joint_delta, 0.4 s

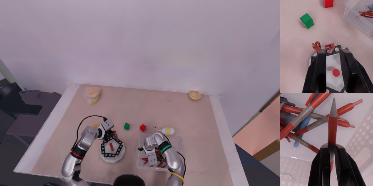R joints -97 -33 80 42 -23 -75 62, 317 -66 69, 7 3 -100, -32 95 0, 8. L joints -81 67 -41 11 -46 65 -53, 372 147 185, 42 -53 -74, -76 -65 2, 18. Camera -46 -31 991, 68 3 -73, 6 -100 1

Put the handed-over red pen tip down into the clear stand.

R553329380142410647478492 L513496520546442522423518
